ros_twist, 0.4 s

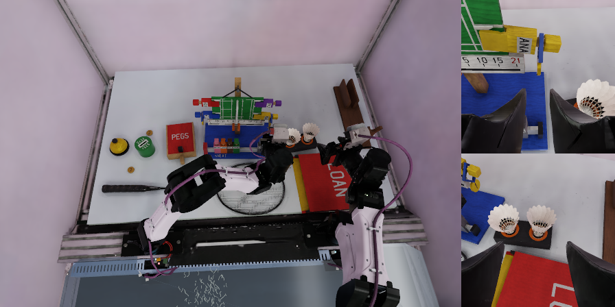R 261 -291 189, 95 27 -17, 27 -96 0, 70. L 335 -112 135, 100 -7 -6, -7 -100 0, 24. Camera -184 38 978, 47 -1 -88, -4 -100 -2

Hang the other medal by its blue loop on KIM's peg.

right_twist: {linear: {x: 0.000, y: 0.000, z: 0.000}, angular: {x: 0.00, y: 0.00, z: 0.00}}
right_gripper: {position: 0.070}
left_twist: {linear: {x: 0.023, y: -0.002, z: -0.006}, angular: {x: 0.01, y: 0.00, z: 0.01}}
left_gripper: {position: 0.024}
